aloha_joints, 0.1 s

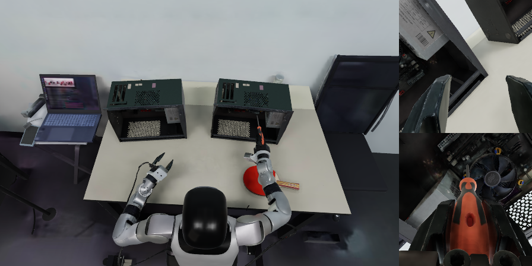R joints -42 -52 38 20 -69 17 3, 452 -244 150, 100 0 -6, 4 71 71, 22. L joints -1 52 -10 -3 -14 -21 -6, 327 176 124, 88 -47 0, -39 -73 -57, 44. Camera -165 13 1047, 57 2 -82, 6 -100 1
[-0.018, 0.916, -0.171, -0.058, -0.250, -0.372, -0.113, 0.56, -0.727, -0.912, 0.668, 0.349, -1.201, 0.305, 0.056, 0.28]

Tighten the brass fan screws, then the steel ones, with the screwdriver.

[-0.018, 0.916, -0.171, -0.058, -0.250, -0.372, -0.113, 0.57, -0.772, -0.926, 0.718, 0.424, -1.306, 0.338, 0.042, 0.00]
